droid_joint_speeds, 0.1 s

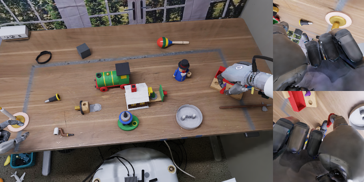R joints -102 -57 42 -121 -32 19 36, 401 -413 162, 2 -9 -100, -100 -4 -1, 9, tips -40 -159 223, -38 -175 223, -17 -148 123, 4 -150 118, 19 -160 112. L joints 110 49 -26 -98 -2 -27 6, 391 402 106, 35 -63 -69, 86 51 -3, 37, tips -70 137 224, -70 184 225, -34 144 125, -13 145 122, 3 153 113. Camera 44 12 879, 50 -9 -86, -17 -98 0

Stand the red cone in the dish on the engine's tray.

[0.10, -0.13, -0.43, -0.67, -0.14, -0.73, 0.13, 1.00, 0.000, 0.000, 0.000, 0.000, 0.000, 0.000, 0.000, 0.000, 0.000, 0.000, 0.000, 0.000, 0.000, 0.000, 0.000, -0.39, -0.12, 0.10, 0.49, -0.45, 0.03, -0.03, 0.60, 0.000, 0.000, 0.000, 0.000, 0.000, 0.000, 0.000, 0.000, 0.000, 0.000, 0.000, 0.000, 0.000, 0.000, 0.000]
